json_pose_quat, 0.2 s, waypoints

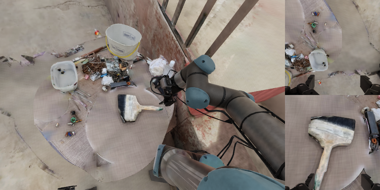R 388 -242 122, 16 33 -93, 99 -2 16, 88. L 373 361 436, 50 -1 -87, -2 100 -2, 88. Camera 70 13 760, 46 -23 -86, -25 -96 12
{"right": {"position": [0.388, -0.242, 0.122], "rotation": [0.060, -0.693, -0.697, -0.176], "gripper": 0.088}, "left": {"position": [0.373, 0.361, 0.436], "rotation": [0.257, -0.013, 0.966, -0.007], "gripper": 0.088}}

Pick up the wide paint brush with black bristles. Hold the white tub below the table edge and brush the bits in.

{"right": {"position": [0.368, -0.216, 0.085], "rotation": [0.109, -0.758, -0.623, -0.157]}}
